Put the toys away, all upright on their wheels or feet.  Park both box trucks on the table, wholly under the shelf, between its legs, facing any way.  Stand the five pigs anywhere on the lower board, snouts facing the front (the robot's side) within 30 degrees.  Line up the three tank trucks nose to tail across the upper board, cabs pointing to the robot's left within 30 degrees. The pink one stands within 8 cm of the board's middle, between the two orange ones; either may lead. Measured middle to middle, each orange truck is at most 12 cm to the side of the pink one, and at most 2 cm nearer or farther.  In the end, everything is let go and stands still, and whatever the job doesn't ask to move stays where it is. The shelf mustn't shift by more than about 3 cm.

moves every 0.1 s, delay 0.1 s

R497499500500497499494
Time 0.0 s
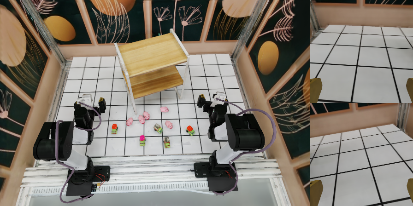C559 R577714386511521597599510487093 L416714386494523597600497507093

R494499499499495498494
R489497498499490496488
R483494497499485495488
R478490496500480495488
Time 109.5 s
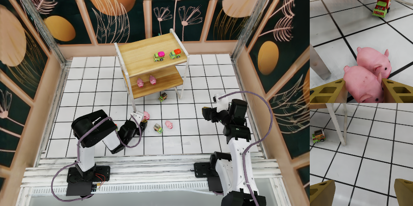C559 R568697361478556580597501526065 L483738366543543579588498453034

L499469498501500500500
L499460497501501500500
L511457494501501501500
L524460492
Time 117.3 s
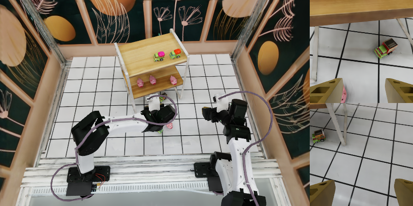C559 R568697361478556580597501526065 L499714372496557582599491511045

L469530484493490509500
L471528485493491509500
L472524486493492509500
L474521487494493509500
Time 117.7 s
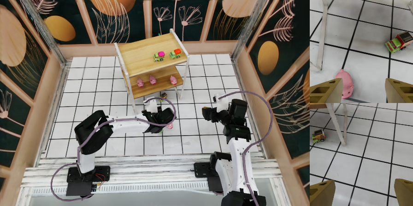C559 R568697361478556580597501526065 L495721370489560579597490521045

L476516488494495510500
L478515490494496510500
L479514491494496509500
L480514493494496509500
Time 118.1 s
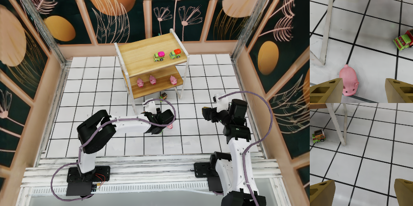C559 R568697361478556580597501526065 L494724370486562577596490526045

L481514495494496508500
L482510495495497508500
L484506494495498508500
L486503493495499507500
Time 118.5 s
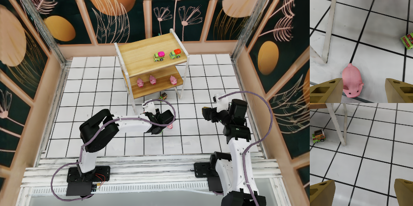C559 R568697361478556580597501526065 L492727370483563576596492528045

L486503493495499507500
L486504492495499508500
L486504493495499508500
L487504493495499507500
L488504494496499506500
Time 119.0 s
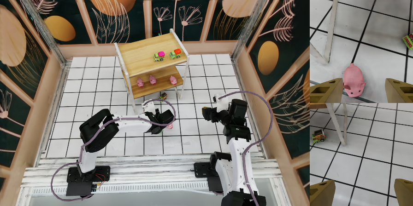C559 R568697361478556580597501526065 L491727370482563575595493529045

L490503495497500505500
L493502496498500504500
L496501497
L498501498
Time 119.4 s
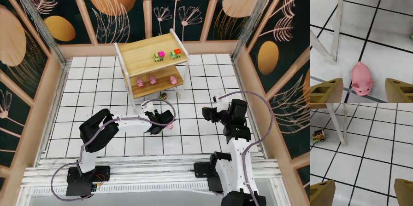C559 R568697361478556580597501526065 L489728368478565573595498530045

hold
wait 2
L499508506500498500500
L497517511500496500500
L496523514500495499500
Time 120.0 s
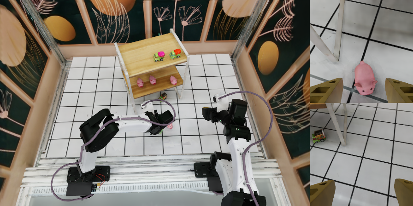C559 R568697361478556580597501526065 L488729368477565572595500531045

L498523516501496498500
L503517513503498496500
L506514509503499495500
L506510506502500496500
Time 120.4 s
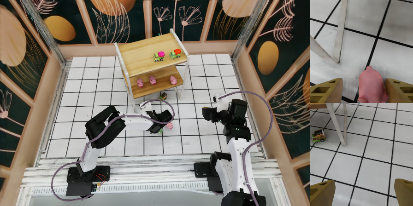C559 R568697361478556580597501526065 L486736371472565570594503535045

L504507504502500497500
L503504503
L502503503
L501503503501500498494
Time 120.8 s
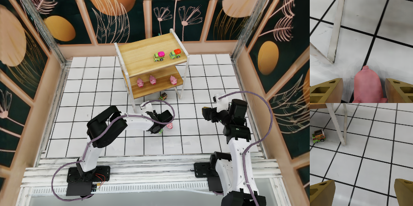C559 R568697361478556580597501526065 L487737372473565571594501535045

L501503502501500498494
L500504502501500499488
L499504500500501500488
L499503500500501500488
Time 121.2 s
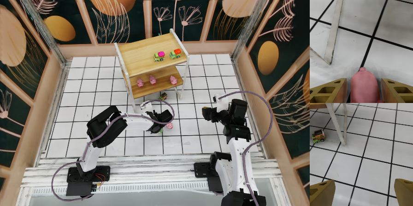C559 R568697361478556580597501526065 L487738373474565572594499535033

L499502500500501501488
L499500500500500501488
L499500500500500501488
L499500500500500501489
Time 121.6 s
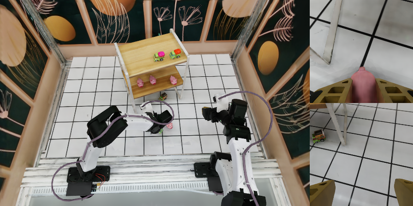C559 R568697361478556580597501526065 L487738373475565572594498535021

L499500500500500501494
L499500500500500501494
L499500500500500501494
L499500500500500501504
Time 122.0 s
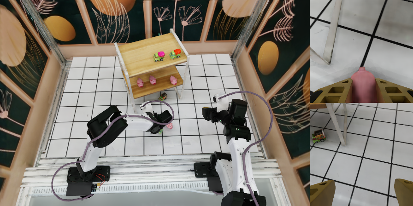C559 R568697361478556580597501526065 L487738373475565572594498535021

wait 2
L500490500
L500482500
L501465499503503501500
L502449498506505502500
L505434498513507503500
L508426498521508504500
L510424496526509506500
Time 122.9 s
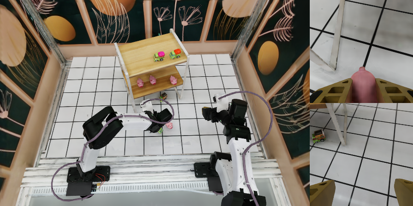C559 R568697361478556580597501526065 L487730373476561575595500531021

L511427495528508507500
L514420497521508503500
L517409498515509498500
L514423499510506495500
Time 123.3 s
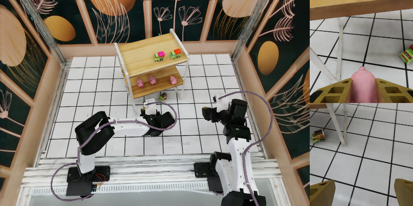C559 R568697361478556580597501526065 L490717371479546586598505521021

L512429506505506494500
L508441510499506497500
L504457510498506499500
L501466510499505497500
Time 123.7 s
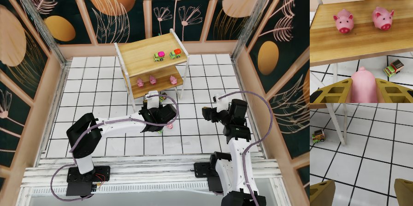C559 R568697361478556580597501526065 L494699374486542589599502515021

L499475506500504497500
L502477505501504496500
L503476506502503494500
L504475505503503492500
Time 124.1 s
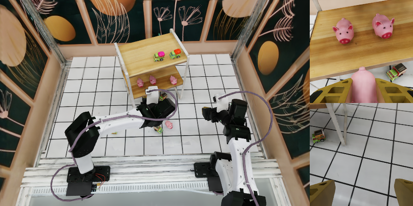C559 R568697361478556580597501526065 L493698377485544588599507513021

L506474503503502491500
L507474501504502490500
L507474500504502490500
L507474500504502490500
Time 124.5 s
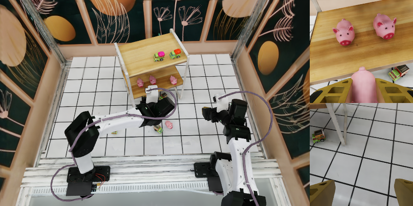C559 R568697361478556580597501526065 L492698377485545588599508512021

L507474501504502490500
L506476500504501491500
L505481501503501493500
L504489501502501496500
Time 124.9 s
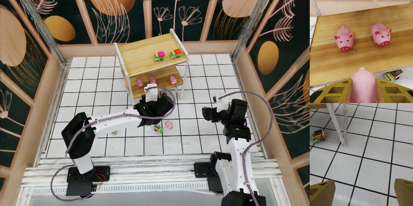C559 R568697361478556580597501526065 L493693378489544589599502511021

L504496500
hold
hold
hold
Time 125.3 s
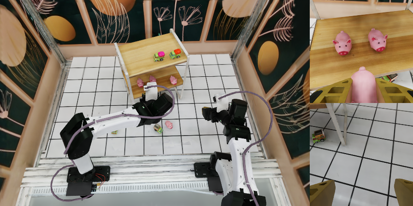C559 R568697361478556580597501526065 L494691378491543590599499511021

L500504511500499500500
L500507523
L500512534500497500500
L500520541499497502500
L502528535498499503500
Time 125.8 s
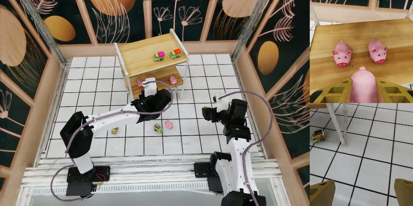C559 R568697361478556580597501526065 L493689384490541591599495513021

L502530526497500504500
L503524515498501503500
L504519509498501502500
L503517505
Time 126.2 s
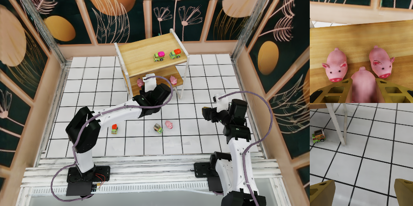C559 R568697361478556580597501526065 L493693391489542590599496514021

L501517504498500503500
L501518504498500503500
L500518504498500503500
L499517503497499503530
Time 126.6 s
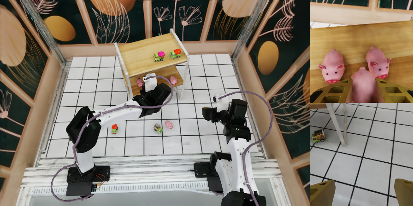C559 R568697361478556580597501526065 L494693392490541591599496513021

L498513502498499502530
L499507500499500501518
L499503499
L499502499
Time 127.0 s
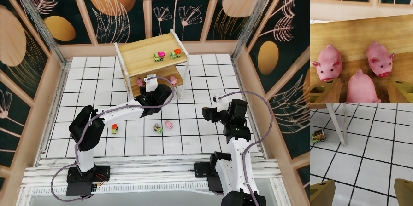C559 R568697361478556580597501526065 L494696393489542590599498513050

L499502499
L498502499
L498502499
L496501490
L494498483
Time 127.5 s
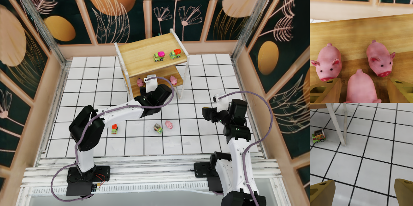C559 R568697361478556580597501526065 L494697392489543590599498513050

L498488471
L500477461500501499500
L501478466
L499483464501503500516
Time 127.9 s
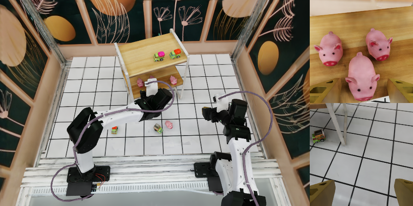C559 R568697361478556580597501526065 L496697386492544589599498510050

L497491461502506501516
L496496461502506502508
L503500462503508500500
L506504468505509498500
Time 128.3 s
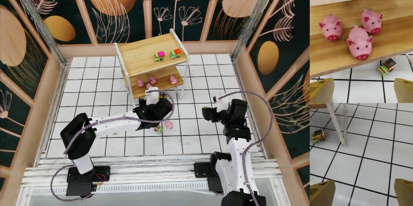C559 R568697361478556580597501526065 L496699374498546589600501502065

L506511469505510497500
L505503479505507497500
L510500480505508495500
L513500478505509493500
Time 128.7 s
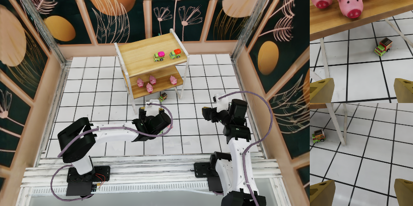C559 R568697361478556580597501526065 L496708366504547588600505493065

L512509471504512494500
L511503478503509495500
L513503479503510494500
L515503478503510493500
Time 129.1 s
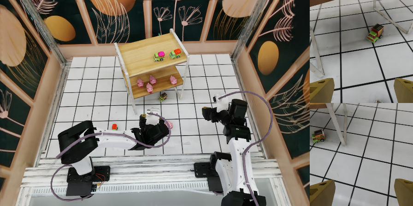C559 R568697361478556580597501526065 L498715358513545588598504483065

L514510473502512495500
L513506478502509495500
L513505485502508495500
L512507489502507496500
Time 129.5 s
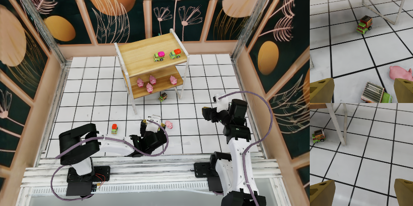C559 R568697361478556580597501526065 L500720351523544587597502474065

L510512489501508498500
L510513489501508499500
L510509490501507498500
L510506494501506498500
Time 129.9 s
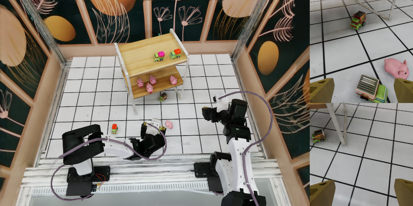C559 R568697361478556580597501526065 L501723349527543586595501469065

L509505497501505498500
L508506499500505498500
L507507500500505499500
L506507500500504499500
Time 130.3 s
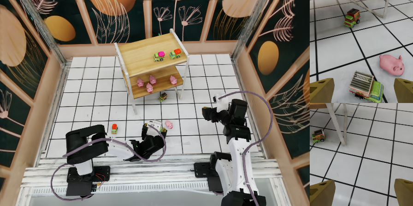C559 R568697361478556580597501526065 L503726348532543585594500465065

L505504501501503499500
L504501500
L503499500
L502499500
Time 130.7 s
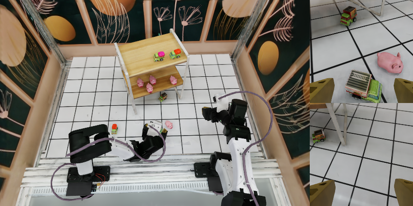C559 R568697361478556580597501526065 L504728349535542584593500462065

hold
hold
hold
hold
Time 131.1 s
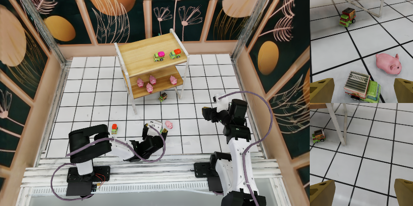C559 R568697361478556580597501526065 L504727348535542584592499461065

hold
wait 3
L502509505
L505517510499500501500
L506523512
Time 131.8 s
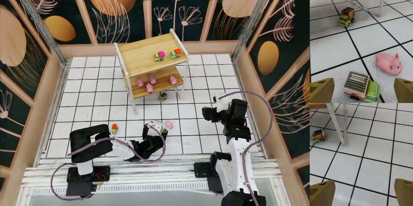C559 R568697361478556580597501526065 L504729349535542584592500461065

L509519511
L512509507500501496500
L514504505501501494500
L513497504501501494500
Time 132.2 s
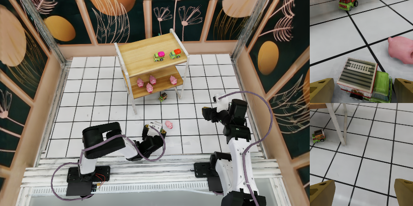C559 R568697361478556580597501526065 L503739352533546583592503462065

L511496503501501496500
L508496502
L508496502
L508496502500500498494
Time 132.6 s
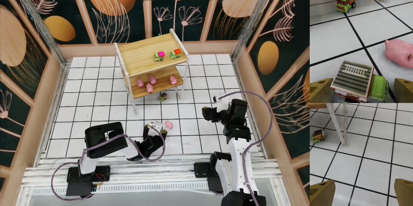C559 R568697361478556580597501526065 L504739352534544583592500461065

L507496502500500498494
L506496502500500498488
L504498501500500499488
L502499500500500499488
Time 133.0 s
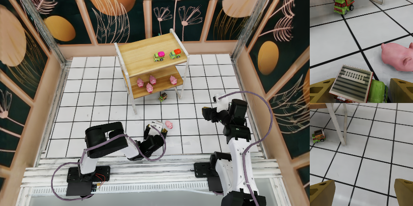C559 R568697361478556580597501526065 L506738352535543583592499461056

L501500500500500500488
L500500500500499500494
L500500500500500500494
L500500500500500500494
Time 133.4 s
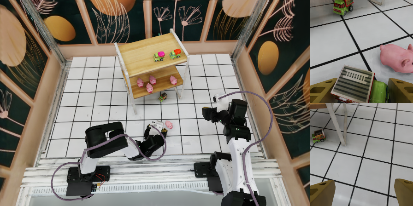C559 R568697361478556580597501526065 L506738353536543583592499461052

L499501499500500500504
L499493500
L499486500
L498473499500496500500
L498460499501492499500
L497453502503486498500
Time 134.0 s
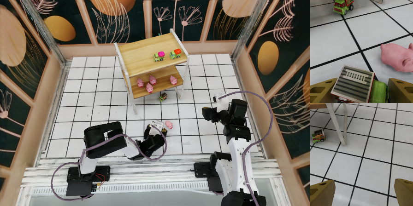C559 R568697361478556580597501526065 L506736353534545583592500462052

L492455504504480498500
L481478515504478501500
L470496526504477503500
L467505530504479504500
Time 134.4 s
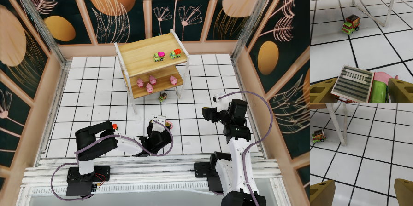C559 R568697361478556580597501526065 L508725355525541588597495475052

L467512536503479504500
L472512533503481503500
L477509530504483502500
L482505521504487502500
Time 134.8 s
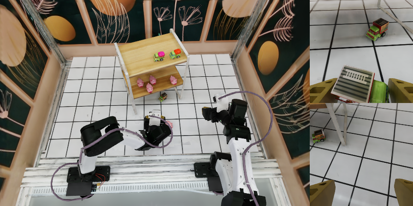C559 R568697361478556580597501526065 L501729365509540591600497491052

L486503517504489502500
L489501515504489501500
L490500516504490501500
L489500514503490502500
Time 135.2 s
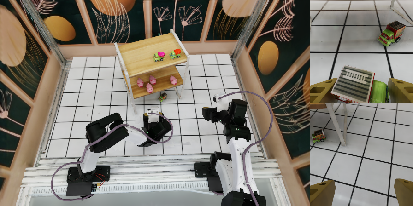C559 R568697361478556580597501526065 L498731372499538592600498502052

L488501511502491503500
L489501510502492503500
L488502509502492503500
L487503508502492504500
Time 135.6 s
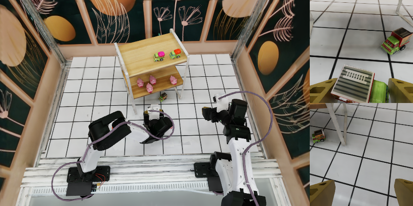C559 R568697361478556580597501526065 L498732376495537593600496507052

L488503507502493504500
L489501505501494504500
L490500502501495504500
L491499501501495504500
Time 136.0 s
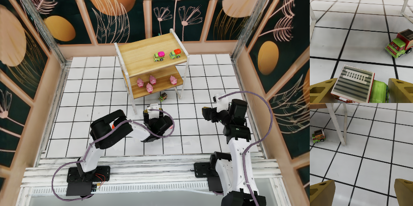C559 R568697361478556580597501526065 L497733378492537593599496510052

L491499500501496504500
L491500500501496504500
L490501499501496505500
L492501500501497504500
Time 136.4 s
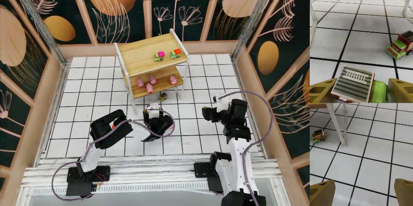C559 R568697361478556580597501526065 L497732378490536593599497512052

L494500500501498503500
L497500500
hold
hold
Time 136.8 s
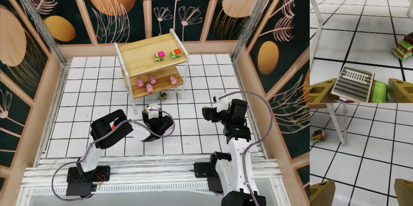C559 R568697361478556580597501526065 L495732378487535593599499514052

hold
hold
L499504509
L498507519500501500500
L498509529500502499500
